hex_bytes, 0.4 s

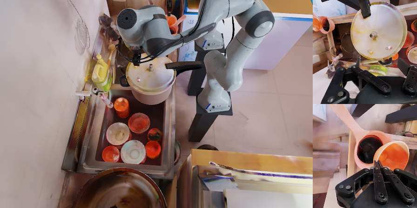R 104 1029 1293, 3 95 -31, 5 -31 -95, 3. L -74 775 680, 6 93 37, -13 38 -92, 87. Camera 1211, 1 89 46, 100 -1 0

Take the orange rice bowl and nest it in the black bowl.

8087E6802800800800FFF800800800800800800012
